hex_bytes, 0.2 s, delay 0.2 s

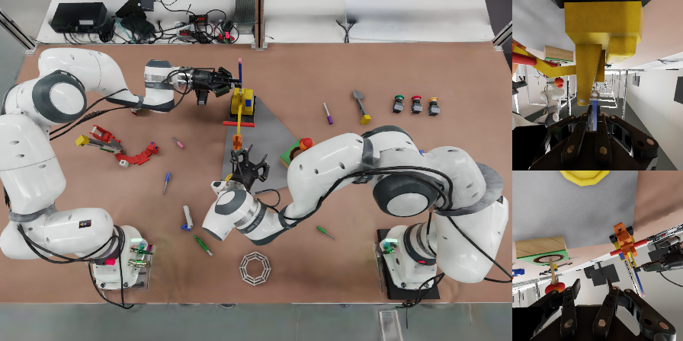R 3 878 394, 38 30 87, -84 -28 46, 55. L -73 850 672, 99 3 -11, 11 4 99, 9. Camera 1058, 0 94 34, 100 0 0

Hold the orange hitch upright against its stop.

8C68AF80B6D57E86B75808097F3800800800800FEB
